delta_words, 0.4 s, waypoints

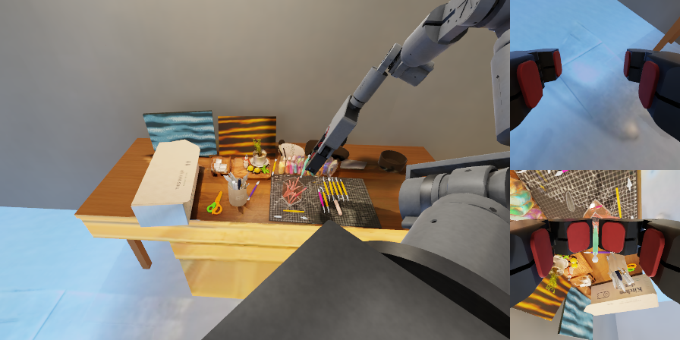R 212 590 744, -32 94 14, -39 0 -92, 2. L -728 853 121, -50 68 53, 72 -2 70, 106. Base. Head -43 39. Camera 789, 0 63 78, 100 0 0

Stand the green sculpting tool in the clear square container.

R left 3 down 29 away 1 tipaway 0 close 2 L tipaway 0 B500500500 E500500
